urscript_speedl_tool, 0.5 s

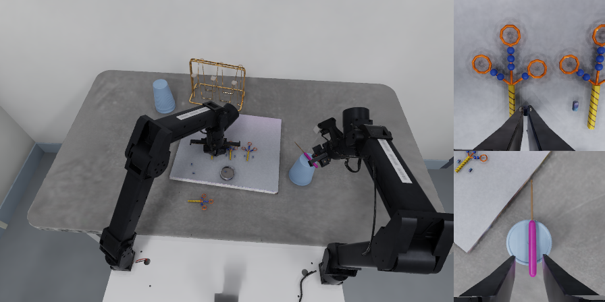R 294 688 460, -23 89 40, 87 0 49, 23. L -29 824 550, -2 100 8, 100 3 -5, 3. Camera 853, 1 82 57, 100 -2 0

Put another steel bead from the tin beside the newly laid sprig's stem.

speedl(in_tool([0.000, 0.000, 0.000, 0.00, 0.00, 0.00]), a=5) # right
rq_move(185) # right
speedl(in_tool([0.000, 0.001, 0.005, 0.01, 0.00, -0.01]), a=5) # left
rq_move(255) # left
